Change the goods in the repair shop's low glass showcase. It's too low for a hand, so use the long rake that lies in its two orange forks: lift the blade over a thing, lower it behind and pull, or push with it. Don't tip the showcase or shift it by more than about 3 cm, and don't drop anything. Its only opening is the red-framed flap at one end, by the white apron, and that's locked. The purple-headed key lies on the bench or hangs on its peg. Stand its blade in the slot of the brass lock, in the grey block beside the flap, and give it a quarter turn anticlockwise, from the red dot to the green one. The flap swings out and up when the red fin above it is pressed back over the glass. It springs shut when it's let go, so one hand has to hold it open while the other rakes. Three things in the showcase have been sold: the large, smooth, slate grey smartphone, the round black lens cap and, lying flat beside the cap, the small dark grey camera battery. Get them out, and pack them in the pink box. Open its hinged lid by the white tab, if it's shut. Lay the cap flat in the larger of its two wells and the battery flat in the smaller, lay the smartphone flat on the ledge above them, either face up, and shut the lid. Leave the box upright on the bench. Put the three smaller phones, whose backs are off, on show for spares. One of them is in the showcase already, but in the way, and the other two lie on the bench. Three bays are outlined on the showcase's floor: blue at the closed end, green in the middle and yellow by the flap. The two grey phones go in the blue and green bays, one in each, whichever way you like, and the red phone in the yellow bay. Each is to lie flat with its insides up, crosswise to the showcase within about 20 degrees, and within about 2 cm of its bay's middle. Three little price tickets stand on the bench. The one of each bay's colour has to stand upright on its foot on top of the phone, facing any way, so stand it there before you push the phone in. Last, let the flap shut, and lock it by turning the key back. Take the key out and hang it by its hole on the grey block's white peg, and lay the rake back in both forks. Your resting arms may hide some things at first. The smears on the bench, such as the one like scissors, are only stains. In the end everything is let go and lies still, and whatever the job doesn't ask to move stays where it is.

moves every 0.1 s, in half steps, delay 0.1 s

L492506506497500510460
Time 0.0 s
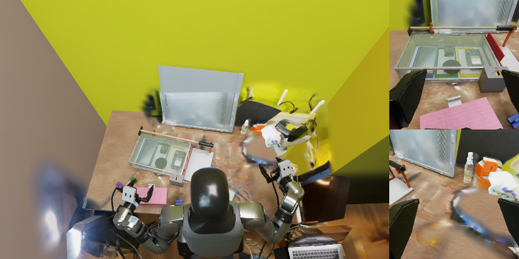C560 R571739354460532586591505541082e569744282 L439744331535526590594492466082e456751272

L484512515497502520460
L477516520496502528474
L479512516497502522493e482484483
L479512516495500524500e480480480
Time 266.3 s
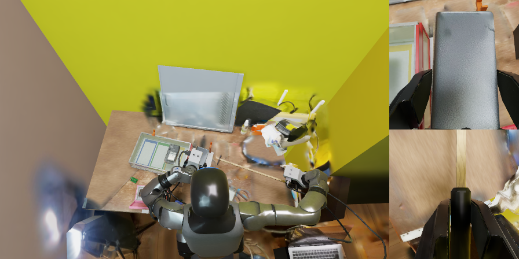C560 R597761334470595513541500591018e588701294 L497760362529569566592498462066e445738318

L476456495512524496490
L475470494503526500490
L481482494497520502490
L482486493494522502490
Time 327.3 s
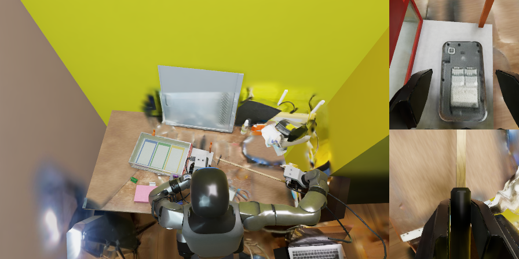C560 R597761334470595513541500591018e588701294 L501776364514568572598498483069e453744318

L497486492500516503487
L491474484500532507487
L488466477499544508492
L494464472498546507500
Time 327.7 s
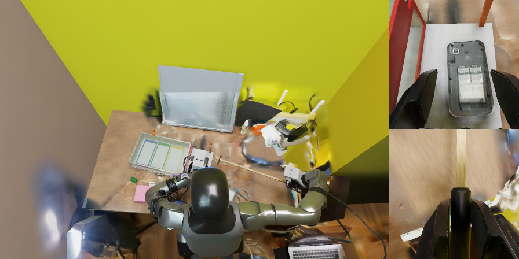C560 R597761334470595513541500591018e588701294 L499774363519569570596502472057e449741318

L494464472498546507500
L497466470498546507500
L493466470499546508500
L493466470499546508500
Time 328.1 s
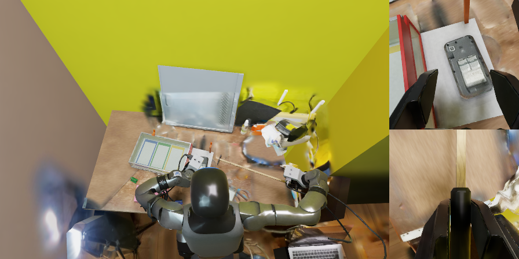C560 R597761334470595513541500591018e588701294 L496767359534571562585506447057e441732318

L491468472499546508500
L490470473498546507500
L488474474499544508500e478466484
L486474478502544509500e481470482
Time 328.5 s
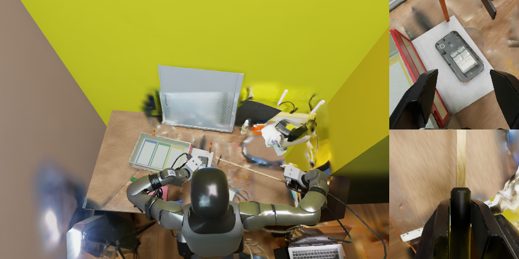C560 R597761334470595513541500591018e588701294 L494762353546573550566509425057e435723316

L486478481502544509500
L480482483503542510500
L482488483503542510500
L484490482503544510500
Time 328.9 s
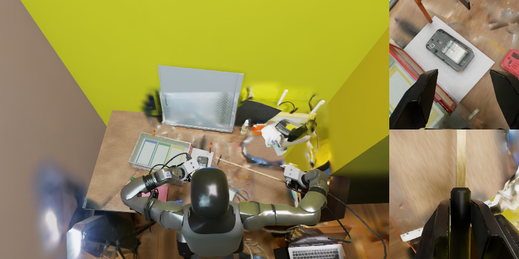C560 R597761334470595513541500591018e588701294 L491759349553576537546511412057e432718313

L485494484502544509500
L483498480502544509500
L481500482502544509500
L480502483503542510500
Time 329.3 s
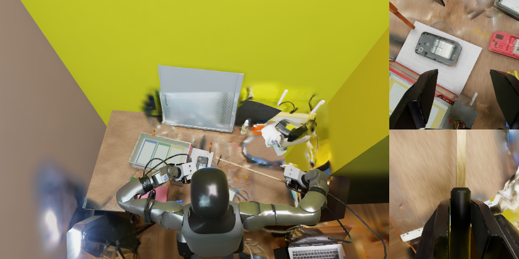C560 R597761334470595513541500591018e588701294 L488757344558579520516513402057e430713309

L480504483503542510500
L480502483503542510500
L477502482503544510500
L476502481500544510500
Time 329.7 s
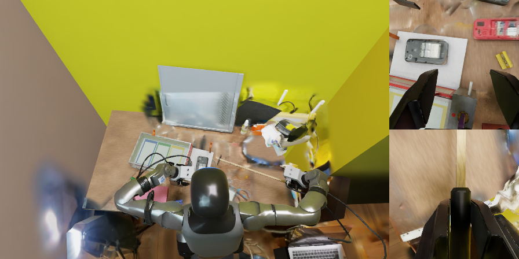C560 R597761334470595513541500591018e588701294 L486757340557582507492514401057e429711307

L476504481501542512500
L477506482501542512500
L476510481501542512500
L476512481500542510500
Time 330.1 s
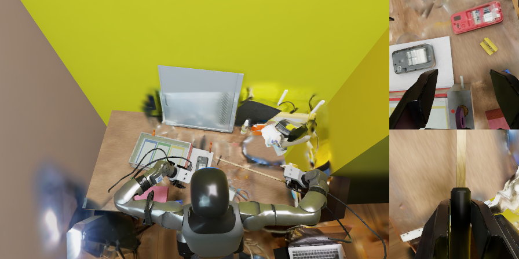C560 R597761334470595513541500591018e588701294 L482757336552585490461513409057e429711307

L477518480500542510500
L477522482500542510500e502522506
L482516489500528507500e502520503
L481516492503526508500
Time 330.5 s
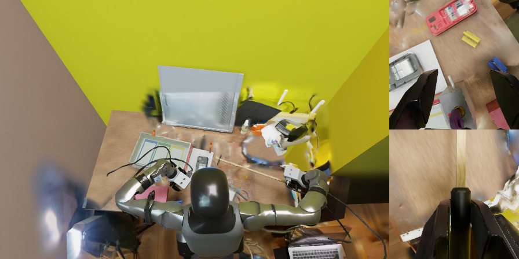C560 R597761334470595513541500591018e588701294 L479760332543587478439510422057e429713308

L481516492503528508500
L483518490502526506500
L482524486499526508500
L481526484499526508500
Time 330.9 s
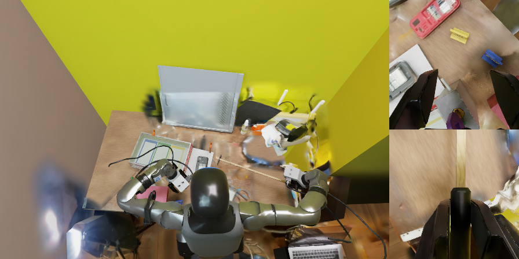C560 R597761334470595513541500591018e588701294 L477763330536589473426509433057e430716309

L482526486499526508500
L480524487499524508500
L483524488499524508500
L483522488498522507500
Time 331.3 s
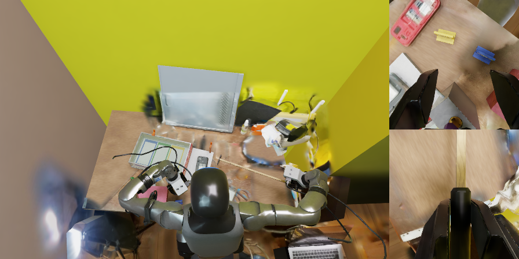C560 R597761334470595513541500591018e588701294 L475766328527591468416506447057e431718310

L484520489499518506500
L484518489499516506500e503494508
L487518490499516506500e502492509
L489518488496514505500
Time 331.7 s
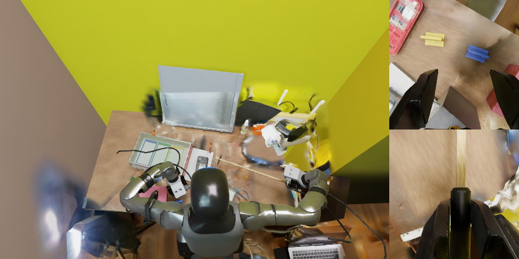C560 R597761334470595513541500591018e588701294 L473769327520592466409504458057e431719311

L488518487496512505500
L490514493498512504500
L490512493498510504500
L491510494498508504500
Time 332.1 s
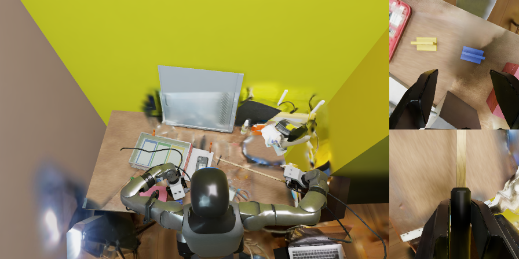C560 R597761334470595513541500591018e588701294 L472771325516592464406503466057e432719312

L491510494498508504500
L491510494498508504500
L491510494498508504500e502490509
L490510493498508504500e502488509
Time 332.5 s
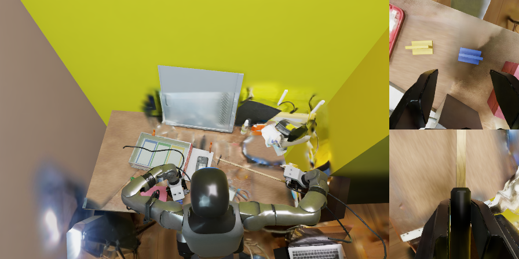C560 R597761334470595513541500591018e588701294 L472773325512592463404501472057e432719313

L490512493498508504500
L489514488495508504500
L490512493498508504500
L491512494498508504500
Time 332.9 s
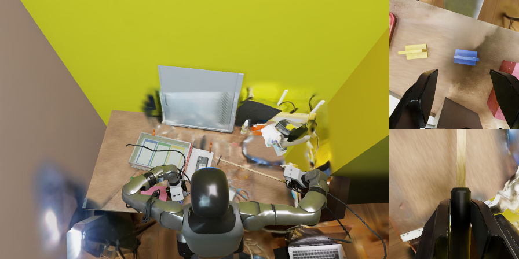C560 R597761334470595513541500591018e588701294 L471774324509592462403500477057e433718314

L491512494498508504500
L494508495
L492504496
L495504496e500492503
